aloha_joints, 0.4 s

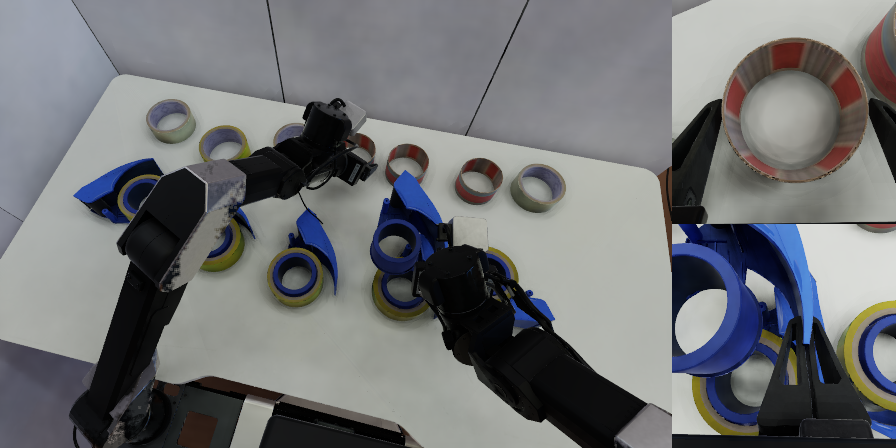R joints 47 98 -56 1 -27 25, 324 -100 122, 77 15 -62, 18 -98 -1, 4. L joints -26 135 -96 -1 1 1, 529 77 39, 69 -33 -64, -43 -90 0, 92. Camera 77 8 690, 41 10 -91, 23 -97 0
[-0.450, 2.349, -1.672, -0.013, 0.020, 0.009, 0.95, 0.815, 1.712, -0.979, 0.011, -0.476, 0.433, 0.05]

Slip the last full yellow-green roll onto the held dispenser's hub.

[-0.421, 2.264, -1.730, 0.128, 0.031, -0.006, 0.95, 0.815, 1.712, -0.979, 0.011, -0.476, 0.433, 0.00]
